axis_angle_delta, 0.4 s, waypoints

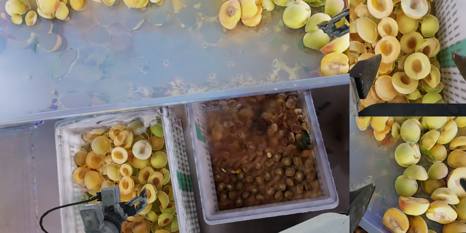R 424 -337 542, 55 14 -82, 24 -97 0, 101. L 323 306 301, 49 -16 -86, -30 -95 0, 87. Camera 135 -67 1249, 32 17 -93, -39 -88 -29

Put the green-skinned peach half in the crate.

left position: 0.3 0.0 1.9; rotation: -0.22 -0.97 -0.10 1.2; gripper: 9.0
